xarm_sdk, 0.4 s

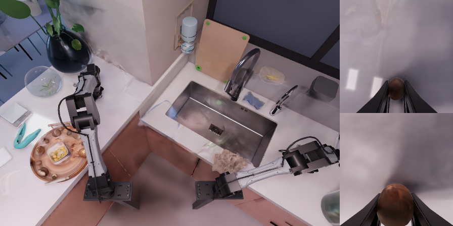R 120 -721 -119, -2 2 -100, -7 -100 -2, 37. L 497 408 16, 11 37 -92, 93 -37 -4, 19. Camera -135 -20 968, 49 -1 -87, -1 -100 1
right.set_servo_cartesian([120.1, -720.9, -119.1, -178.7, 1.2, -3.7])
right.set_gripper_position(322)
left.set_servo_cartesian([497.4, 407.8, 16.1, -177.5, -22.4, 67.3])
left.set_gripper_position(168)

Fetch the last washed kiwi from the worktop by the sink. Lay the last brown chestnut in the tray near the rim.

right.set_servo_cartesian([130.5, -697.6, -38.5, -177.0, 0.0, -4.4])
right.set_gripper_position(279)
left.set_servo_cartesian([442.6, 386.6, 94.6, -179.1, -19.0, 66.5])
left.set_gripper_position(130)
